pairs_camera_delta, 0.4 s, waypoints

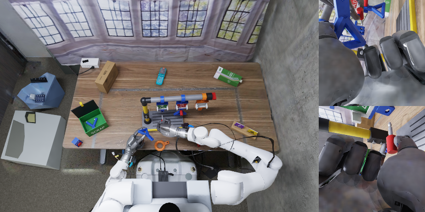R 23 101 1287, -21 -53 82, 97 1 25, 15, tips -49 -148 236, -47 -173 236, -21 -141 139, -5 -146 136, 10 -155 126. L -87 170 1270, 86 -47 -21, 0 -41 91, 70, tips -55 124 231, -56 209 230, -19 148 133, 3 148 132, 18 157 122. Camera 1387, -2 -43 -90

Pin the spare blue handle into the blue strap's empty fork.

R: position x=+0 y=+0 z=+0 rotation rx=+0.1 ry=+0.0 rz=+0.0 grip=-15 thumb thumb_x=+0 thumb_y=+0 thumb_z=+0 index index_x=+0 index_y=+0 index_z=+0 | L: position x=-1 y=-6 z=+3 rotation rx=-8.4 ry=+11.5 rz=-9.8 grip=-43
